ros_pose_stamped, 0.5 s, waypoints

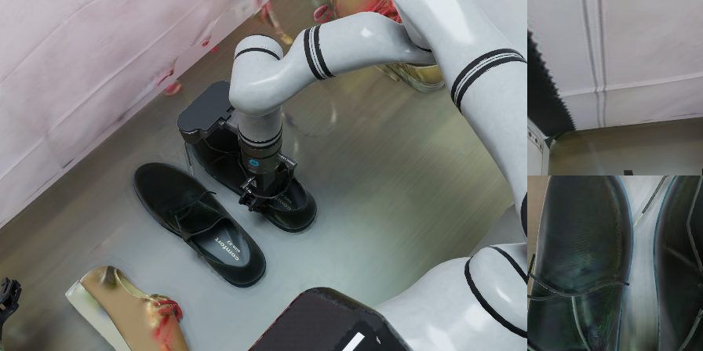R 277 -163 57, -18 15 -97, 4 -99 -16, 7. L 435 217 183, 58 -10 -81, -15 -99 1, 66. Camera 110 19 1024, 20 -21 -96, -73 -68 0
right_pose: {position: {x: 0.2770, y: -0.1630, z: 0.0574}, orientation: {x: -0.993, y: -0.026, z: 0.089, w: 0.080}}
right_gripper: {position: 0.0074}
left_pose: {position: {x: 0.4351, y: 0.2166, z: 0.1832}, orientation: {x: 0.948, y: -0.072, z: 0.309, w: 0.028}}
left_gripper: {position: 0.0656}

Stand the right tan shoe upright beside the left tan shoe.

right_pose: {position: {x: 0.2817, y: -0.1615, z: 0.0863}, orientation: {x: -0.992, y: -0.024, z: 0.089, w: 0.084}}
right_gripper: {position: 0.0257}
